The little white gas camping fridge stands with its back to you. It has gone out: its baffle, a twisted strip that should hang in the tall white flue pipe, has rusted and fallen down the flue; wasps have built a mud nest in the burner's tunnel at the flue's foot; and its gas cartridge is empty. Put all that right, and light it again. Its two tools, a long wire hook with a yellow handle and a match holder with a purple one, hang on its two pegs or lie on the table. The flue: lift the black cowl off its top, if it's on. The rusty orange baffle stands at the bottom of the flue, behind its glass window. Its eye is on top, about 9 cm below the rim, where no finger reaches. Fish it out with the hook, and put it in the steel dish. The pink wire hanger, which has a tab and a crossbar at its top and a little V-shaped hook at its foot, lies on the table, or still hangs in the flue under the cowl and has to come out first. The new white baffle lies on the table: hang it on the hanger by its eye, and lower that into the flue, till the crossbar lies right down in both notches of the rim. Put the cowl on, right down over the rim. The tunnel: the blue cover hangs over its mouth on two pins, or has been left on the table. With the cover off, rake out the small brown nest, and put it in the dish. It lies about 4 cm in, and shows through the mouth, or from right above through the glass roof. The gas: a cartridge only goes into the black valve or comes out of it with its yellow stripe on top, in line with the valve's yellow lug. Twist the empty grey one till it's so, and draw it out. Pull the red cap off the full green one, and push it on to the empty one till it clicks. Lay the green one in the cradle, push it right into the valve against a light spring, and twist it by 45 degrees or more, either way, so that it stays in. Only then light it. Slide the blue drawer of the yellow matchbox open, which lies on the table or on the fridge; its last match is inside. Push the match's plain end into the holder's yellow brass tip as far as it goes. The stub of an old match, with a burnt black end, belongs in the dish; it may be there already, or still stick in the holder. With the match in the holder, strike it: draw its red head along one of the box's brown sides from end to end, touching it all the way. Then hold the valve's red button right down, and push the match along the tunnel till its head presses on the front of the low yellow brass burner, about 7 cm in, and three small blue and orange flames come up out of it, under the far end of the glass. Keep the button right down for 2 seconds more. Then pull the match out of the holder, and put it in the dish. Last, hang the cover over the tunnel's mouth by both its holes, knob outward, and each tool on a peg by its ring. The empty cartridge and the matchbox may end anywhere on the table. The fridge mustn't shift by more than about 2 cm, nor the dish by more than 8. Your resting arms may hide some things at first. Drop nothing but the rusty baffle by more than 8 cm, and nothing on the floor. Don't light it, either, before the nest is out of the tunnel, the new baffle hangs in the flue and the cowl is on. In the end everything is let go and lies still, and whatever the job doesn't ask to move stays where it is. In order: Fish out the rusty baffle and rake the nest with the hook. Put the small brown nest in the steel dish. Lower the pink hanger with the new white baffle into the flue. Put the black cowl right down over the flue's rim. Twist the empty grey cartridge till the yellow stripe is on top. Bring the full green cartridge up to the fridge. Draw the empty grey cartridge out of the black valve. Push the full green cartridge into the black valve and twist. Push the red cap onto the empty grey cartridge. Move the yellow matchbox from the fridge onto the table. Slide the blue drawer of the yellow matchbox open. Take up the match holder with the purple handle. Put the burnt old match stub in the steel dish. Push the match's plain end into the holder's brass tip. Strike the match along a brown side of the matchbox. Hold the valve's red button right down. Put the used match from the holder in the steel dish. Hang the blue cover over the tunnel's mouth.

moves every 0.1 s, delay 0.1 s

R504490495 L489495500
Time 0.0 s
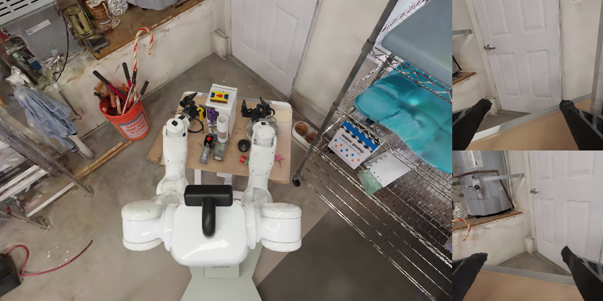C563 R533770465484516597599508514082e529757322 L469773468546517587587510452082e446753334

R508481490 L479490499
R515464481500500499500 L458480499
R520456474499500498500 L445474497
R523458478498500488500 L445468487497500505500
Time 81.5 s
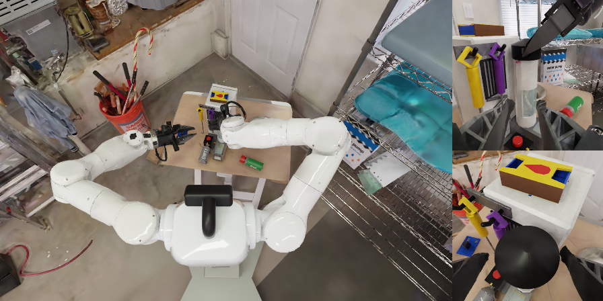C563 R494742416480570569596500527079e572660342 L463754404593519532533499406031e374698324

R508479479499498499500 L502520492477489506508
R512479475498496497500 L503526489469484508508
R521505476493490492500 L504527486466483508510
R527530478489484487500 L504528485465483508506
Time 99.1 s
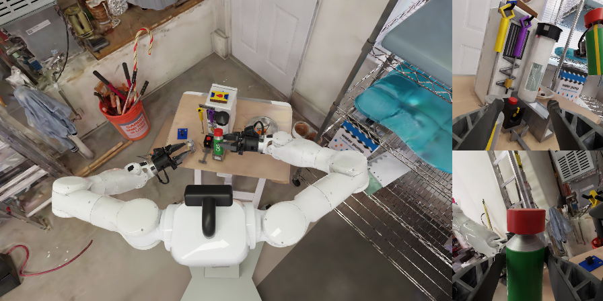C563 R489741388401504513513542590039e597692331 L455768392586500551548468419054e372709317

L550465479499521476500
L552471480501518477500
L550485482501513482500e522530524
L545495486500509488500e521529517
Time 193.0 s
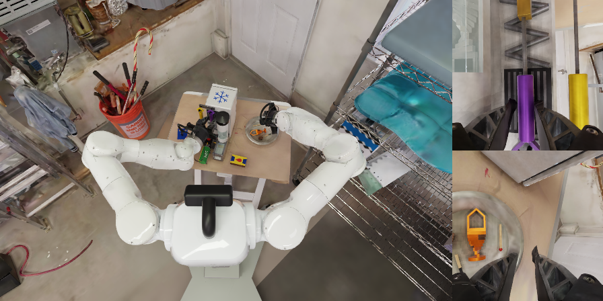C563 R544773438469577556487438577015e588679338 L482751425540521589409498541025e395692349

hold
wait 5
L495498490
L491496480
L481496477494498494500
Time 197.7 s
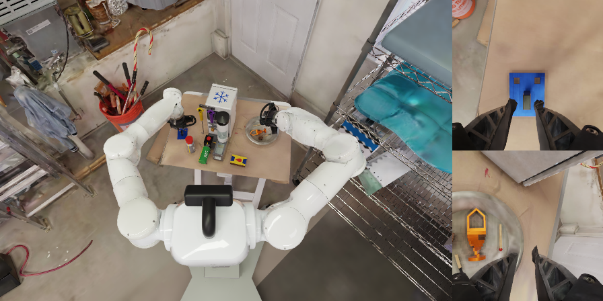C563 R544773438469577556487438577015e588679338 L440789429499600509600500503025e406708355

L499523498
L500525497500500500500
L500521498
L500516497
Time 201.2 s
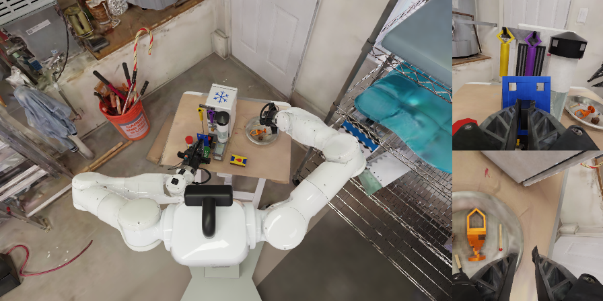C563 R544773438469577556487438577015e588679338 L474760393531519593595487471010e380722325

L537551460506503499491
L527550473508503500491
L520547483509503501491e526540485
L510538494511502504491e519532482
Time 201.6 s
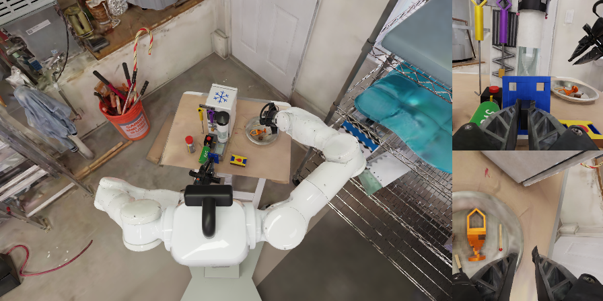C563 R544773438469577556487438577015e588679338 L484778382534507594594491467010e391739326

L505538493510503505491
L503521496506503503491
L503507498
L504500498
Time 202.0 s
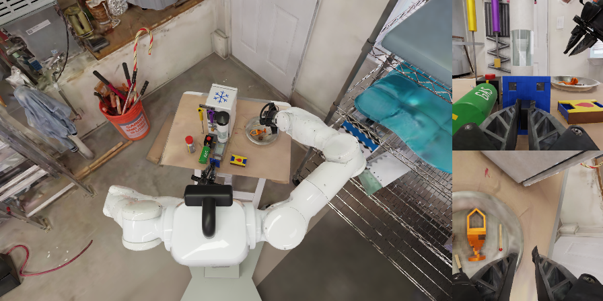C563 R544773438469577556487438577015e588679338 L485789381536498593593499464010e396746322

L503500499
L503500499
L503500499
L503500499
L503500499
L502500499
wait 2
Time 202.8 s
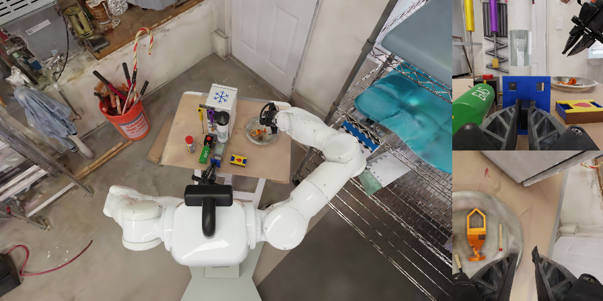C563 R544773438469577556487438577015e588679338 L485789381537498593593499463010e397747322

hold
L501501504501496500491
L501502509502492500491
L504502510501493500491
L506502510500496500491e508511490
L504502511e504509489
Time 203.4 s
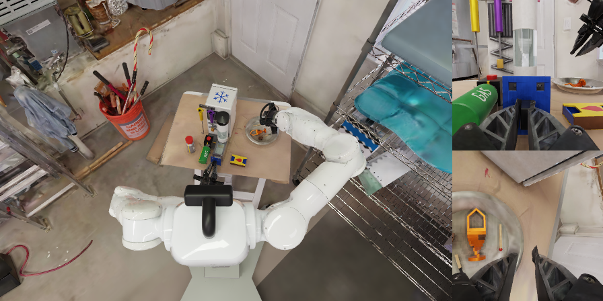C563 R544773438469577556487438577015e588679338 L486789385529496596596500471010e401750322

L502508504
L500500500500500500491
L500500500500500500491
L497502501
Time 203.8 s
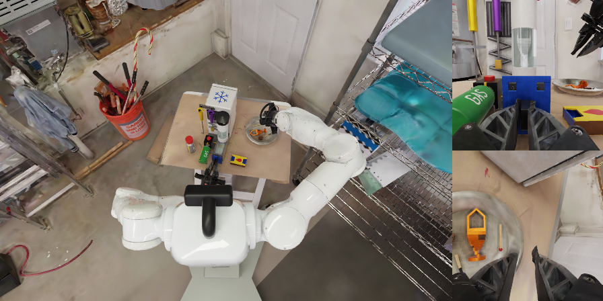C563 R544773438469577556487438577015e588679338 L487789385529496596596500471010e402751322

L497502504
L499499502
L499499502
L499499501498500501491
L499498500495500501491
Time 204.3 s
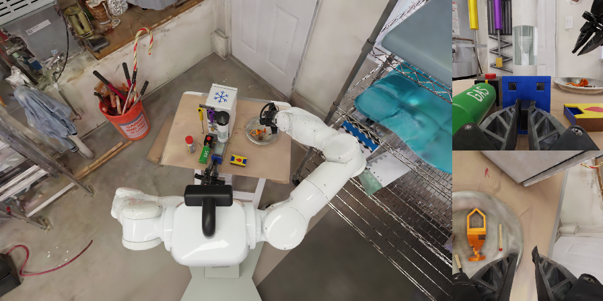C563 R544773438469577556487438577015e588679338 L487790385529497596596500471010e402751322

L497497500494499501491
L496498500493499502491e490497492
L497498501494500502491e490498491
L496502496494500502491
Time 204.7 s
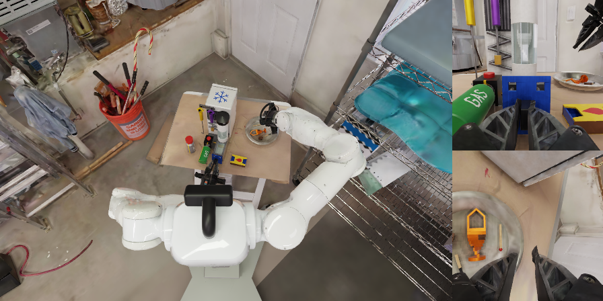C563 R544773438469577556487438577015e588679338 L487789386529506596596500471010e399749321

L496501498496500501491
L497500501
L497500502
L498499502
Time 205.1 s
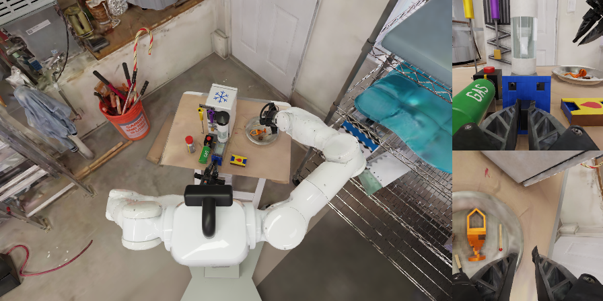C563 R544773438469577556487438577015e588679338 L487790384529510595596499471010e398749320

L498499502
L498499502
L498499502
L498499502
L498500502
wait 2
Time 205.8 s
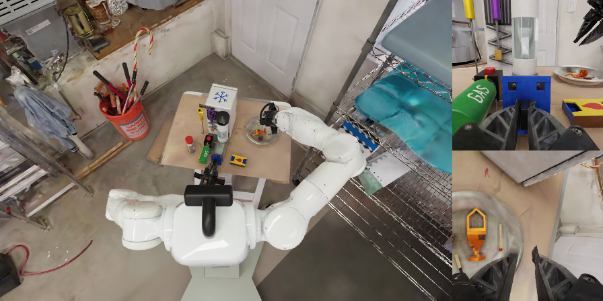C563 R544773438469577556487438577015e588679338 L486789385529510595596499471010e398749320

hold
L500501502501499500491
L500501503
L502501503501499500491
L503501503
L503501504
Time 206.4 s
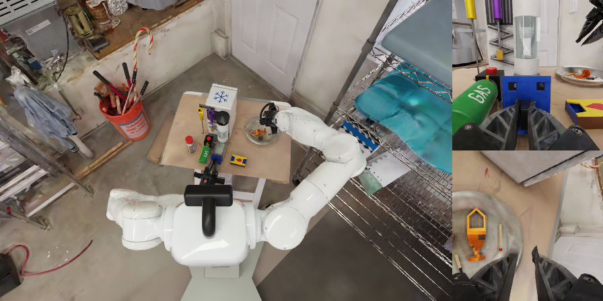C563 R544773438469577556487438577015e588679338 L486790386528509596596500472010e398749320

L502502504e503505495
L502502504e503505494
L501505500
L501503500
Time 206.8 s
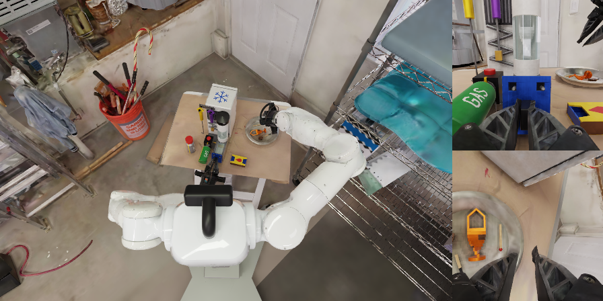C563 R544773438469577556487438577015e588679338 L487790388527509596596500472010e399750319

L501501500
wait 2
L500501499500500500519
L500501499501500500519
L501500499501500500515
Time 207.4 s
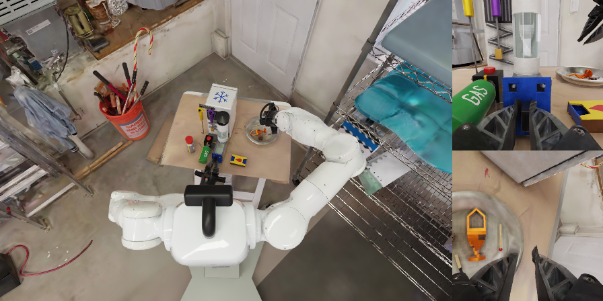C563 R544773438469577556487438577015e588679338 L487791388527509596596500473019e399750319

hold
hold
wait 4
L498499491
L495498483
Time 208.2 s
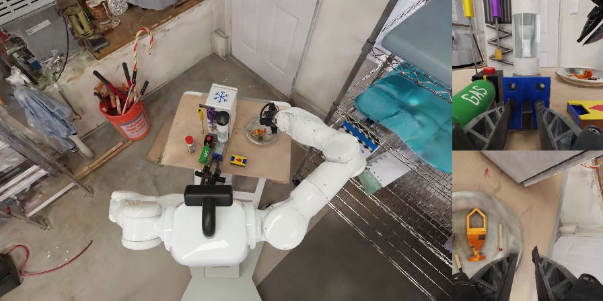C563 R544773438469577556487438577015e588679338 L487790388527508596596500473027e399750319

L490489483495503502500
L485480487491506503500
L480467496488509504500
L476462502486510506500
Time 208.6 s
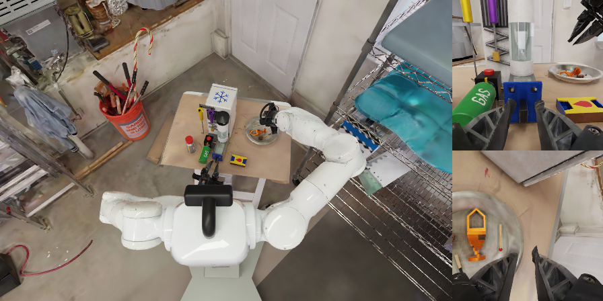C563 R544773438469577556487438577015e588679338 L485785380534518592594499466027e391745317

L478464506491507505500e464458490
L481474507495504504500e476471489
L489493500496502502500
L494497501
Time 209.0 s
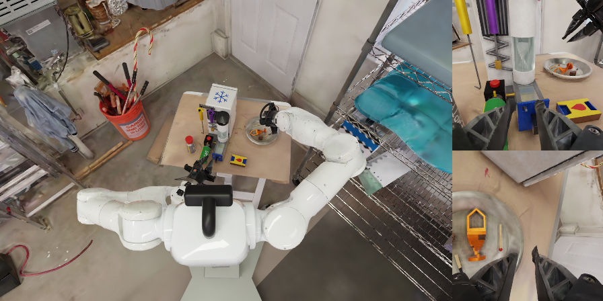C563 R544773438469577556487438577015e588679338 L480774381541532585590499457027e379731315

L498500501
hold
hold
hold
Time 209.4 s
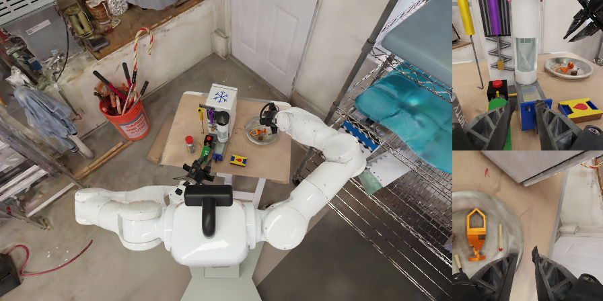C563 R544773438469577556487438577015e588679338 L479774381541533585590500457027e378730314

hold
hold
hold
hold
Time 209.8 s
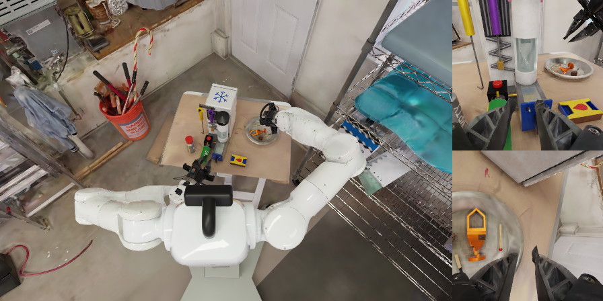C563 R544773438469577556487438577015e588679338 L479774381541533585590499456027e378730314

hold
hold
hold
hold
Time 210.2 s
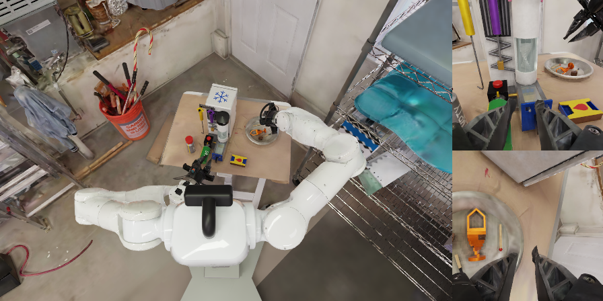C563 R544773438469577556487438577015e588679338 L479774381541533585590499456027e378730314

hold
hold
hold
hold
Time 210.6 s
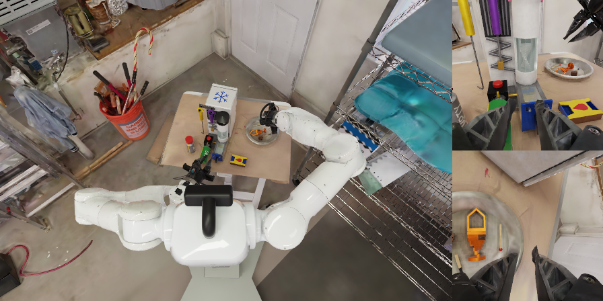C563 R544773438469577556487438577015e588679338 L479774381541533585590499456027e378730314

done
